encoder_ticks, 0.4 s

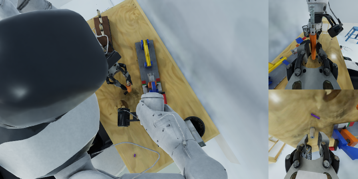R joints 5 -60 -45 -112 -69 -40 35, 264 -134 50, 1 1 -100, 50 87 1, 33. L joints 67 -48 -13 -86 71 -11 42, 244 2 120, 26 -97 0, -97 -26 -1, 18. Camera 155 -197 1359, 8 14 -99, 86 -51 0
2110,1366,1538,779,1265,1593,2447,33,2809,1498,1904,1074,2854,1924,2522,18

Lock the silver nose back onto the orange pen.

2083,1330,1505,830,1241,1630,2415,34,2809,1498,1904,1074,2854,1924,2522,0
